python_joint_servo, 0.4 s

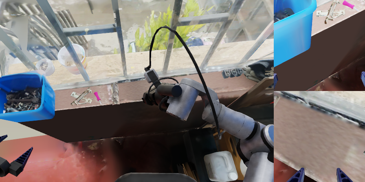R joints -66 -47 50 -104 -58 68 -55, 481 -39 52, 46 38 -80, 54 -83 -9, 41. L joints 66 51 69 -131 125 52 136, 244 413 180, 74 -31 -59, -39 -92 -1, 103. Camera 151 0 850, 39 2 -92, 0 -100 -2
right.servo_j([-1.159, -0.826, 0.878, -1.815, -1.015, 1.189, -0.956])
right.gripper.move(0.041)
left.servo_j([1.155, 0.886, 1.209, -2.282, 2.175, 0.899, 2.374])
left.gripper.move(0.103)

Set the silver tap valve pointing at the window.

right.servo_j([-1.097, -0.988, 0.826, -1.773, -1.239, 1.080, -1.360])
right.gripper.move(0.042)
